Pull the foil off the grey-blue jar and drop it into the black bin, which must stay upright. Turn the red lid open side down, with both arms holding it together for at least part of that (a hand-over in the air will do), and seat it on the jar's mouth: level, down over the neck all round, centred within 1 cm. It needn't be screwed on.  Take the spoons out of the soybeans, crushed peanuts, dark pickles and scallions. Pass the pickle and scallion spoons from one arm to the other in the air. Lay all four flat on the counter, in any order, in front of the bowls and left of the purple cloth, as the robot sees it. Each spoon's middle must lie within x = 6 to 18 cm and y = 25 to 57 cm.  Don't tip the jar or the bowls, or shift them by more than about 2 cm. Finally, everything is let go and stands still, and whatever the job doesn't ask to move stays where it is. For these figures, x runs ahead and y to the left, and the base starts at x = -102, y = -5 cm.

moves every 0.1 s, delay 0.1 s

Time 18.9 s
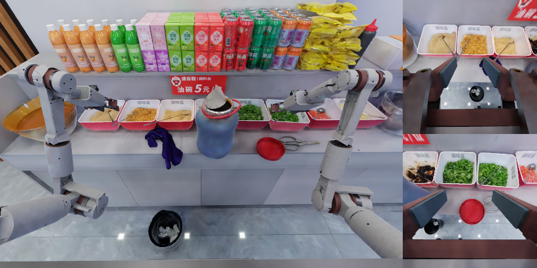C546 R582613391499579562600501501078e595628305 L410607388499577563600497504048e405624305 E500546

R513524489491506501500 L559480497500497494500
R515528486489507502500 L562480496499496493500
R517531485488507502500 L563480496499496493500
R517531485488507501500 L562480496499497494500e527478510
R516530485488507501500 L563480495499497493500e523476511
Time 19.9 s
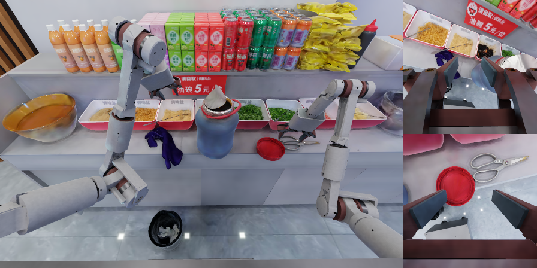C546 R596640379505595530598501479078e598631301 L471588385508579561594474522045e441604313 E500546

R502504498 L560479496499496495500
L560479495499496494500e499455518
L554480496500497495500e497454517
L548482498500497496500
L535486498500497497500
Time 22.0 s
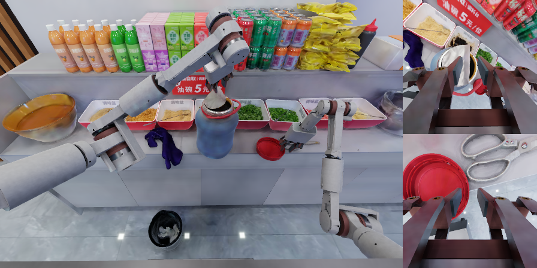C546 R601661382505596527597501477030e600637293 L516584392510578561584460537030e442575324 E500546

R500508501499500500470 L501505504500499500470
R500502499499500500470 L500501500500499500470
R500500500500500500482 L500500500500500500482
hold
hold
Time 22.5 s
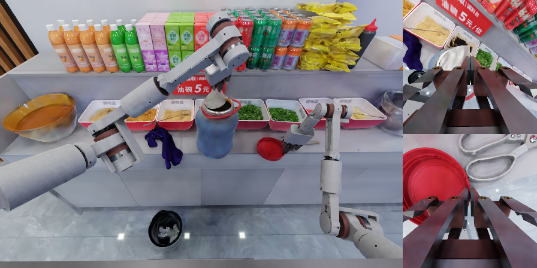C546 R601665382505597526597501477003e600638292 L516587394510578562584460537001e442575324 E500546

hold
R500489502 L499493494
R500479503 L497486489
R500469507 L497478483
R500462509 L497473479
R500467509 L498477483
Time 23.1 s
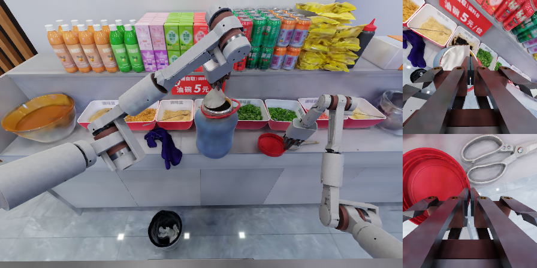C546 R601656384504597525597502476003e600634297 L515581389510578561583460538001e443574324 E500546

R500477508 L499485489
R500488504 L500492495
R500497501 L500497499
hold
hold
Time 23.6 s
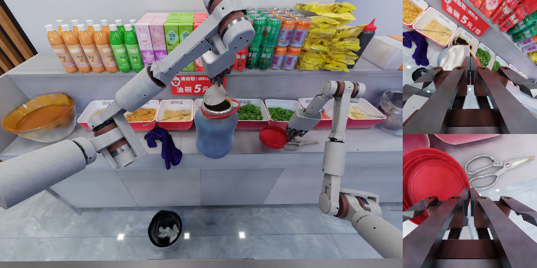C546 R601648386505597526597502476003e600629303 L515576385510578561583460538001e443571324 E500546

R501492499502498499497 L492502495499506502499
R502485498504495499497 L483504489498511504499
R503475498506493499497 L469507483496517507499
R504467497508491499497 L460510477494522510499
R505463497509490499497 L454511475494525511499
R505461497509490499497 L453511474494526511499
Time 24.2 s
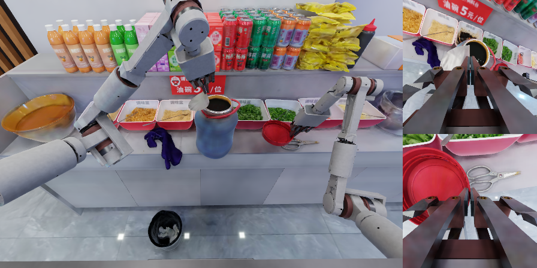C546 R602636385503594535599501489003e603629303 L501578375517584551595473513001e431575327 E500546

R503459497511490499497 L452513474494526511499
R502459498512491500497 L452514474494526511499
R501460499512492500497 L452521475494525511499
R500461500513493500497 L454527476495525510499
R498459501514494501497 L456537477495524509499
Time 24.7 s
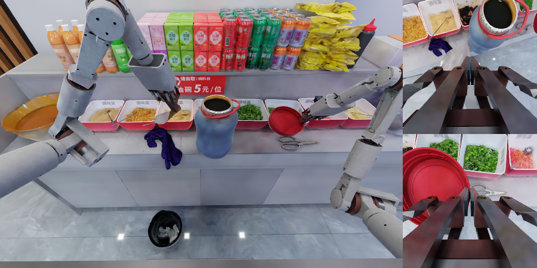C546 R602615384495584554600502507003e608626304 L477588360519593531594492466001e411583328 E500546

R497460501514495501497 L458545480496521508499e468539487
R496460502515496502497 L465553485497518505499e468545481
R495460503516496502497 L471559487498515503499
R492461503516496502497 L476563491499511502499
R489461503516496502497 L480566494500509501499
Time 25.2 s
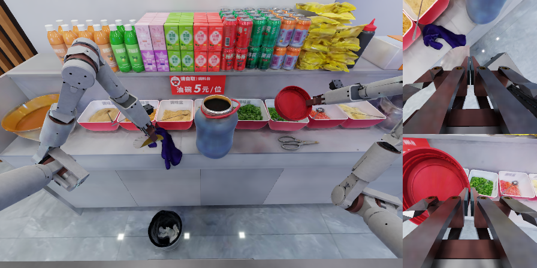C546 R601593385487565575599502516003e608625305 L458614351518596520576499435001e391603319 E500546

R484465504515496502497 L482566495500508501499
R479467504515496503497 L483567494500508500499
R474474504513496503497 L484568493500507500499
R472480505511497502497e488508493 L485569492499506500499
R468486505508497501497e488508493 L487569492500505499499
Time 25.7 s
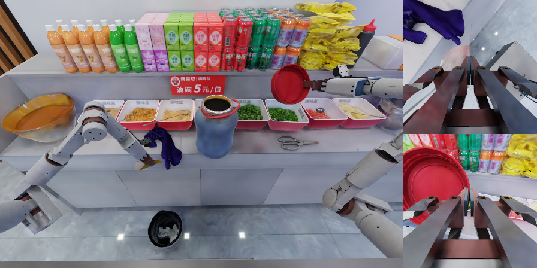C546 R591575387479542588597501523003e602628304 L450649349521596518566500425001e373622299 E500546

R466491505506497501497 L488568491500505499499
R465494506506498502497 L490568489500504500499
R465497505505498502497 L491568490500503499499
R464498505504498501497 L494569488500503499499
R464497505504498501497 L494569488501501499499
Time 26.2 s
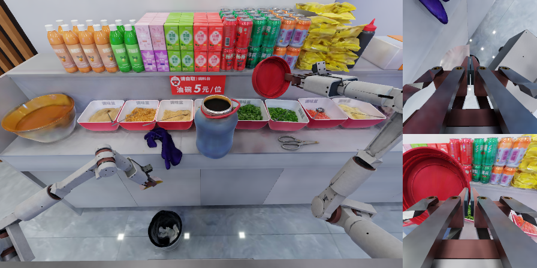C546 R573571390474530592596500527003e593632300 L446684345525595519560500420001e362634277 E500546

R463497505504498501497 L497568487501501498499
R464498505504498502497e487506492 L497568486500501498499
R463498505504498502497e489506491 L498568486501500498499
R464499505504498501497 L498567487
R464498505504498501497 L499566486500500499499
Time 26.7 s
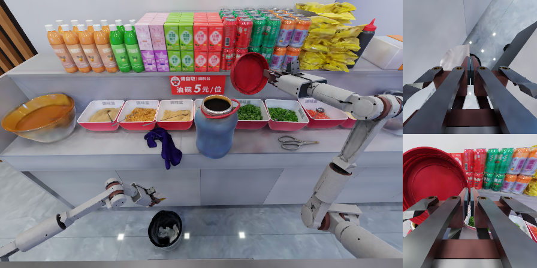C546 R556569392471522593595500530003e586635296 L446716341529593521559500419001e360641261 E500546

R464498505504498501497 L500567488501500498499
R467498504503498501497 L499558489501500498499
R468498504503498501497 L499551489501500498499
R476498503503499501497 L499536493
R484500502 L499524494
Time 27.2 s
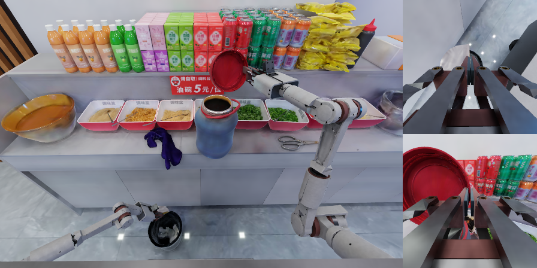C546 R537567395467514594594500533004e578637291 L445751334533592523559499419001e366646251 E500546

R492500501e503500500 L500510498
R497500500e506500501 L500502499
hold
hold
hold
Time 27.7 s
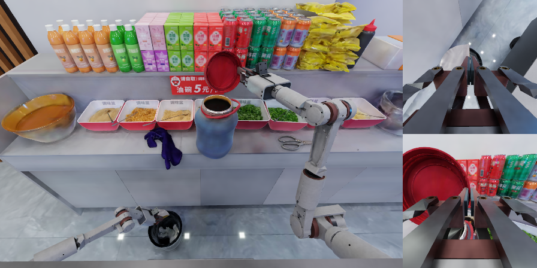C546 R534568395467514594594500533004e577638291 L445755333533592523559499419001e368647250 E500546

L500500500500501500535
L500500501500501500535
L500500500500500500527
L500499500500500500508
hold
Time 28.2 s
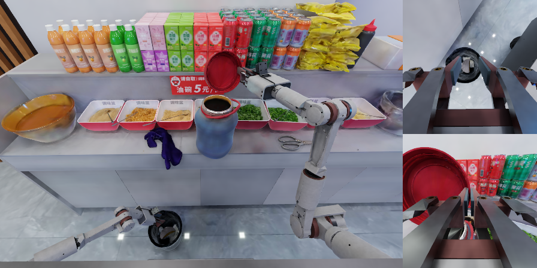C546 R534568395467514594594500533004e577638291 L445755333533592523558499419034e368647251 E500546

hold
hold
L500488502501501499500
L500477503501502499500
L500460506501504499500
